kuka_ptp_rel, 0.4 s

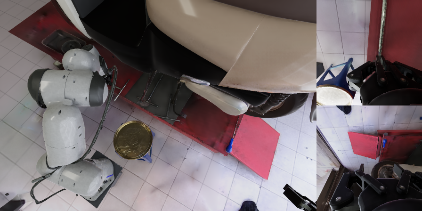R joints -4 -62 -7 -159 -3 126 -8, 352 -394 729, 48 0 -88, 2 100 1, 89. L joints 10 37 25 -113 -31 141 140, 498 660 342, 1 -8 -100, 100 7 1, 9. Camera 179 47 1296, 34 20 -92, 52 -86 0

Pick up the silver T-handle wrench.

L: PTP_REL {A1 -1.88, A2 -0.25, A3 2.21, A4 -0.71, A5 -2.98, A6 1.02, A7 -19.56}
L: GRIP(0.4)
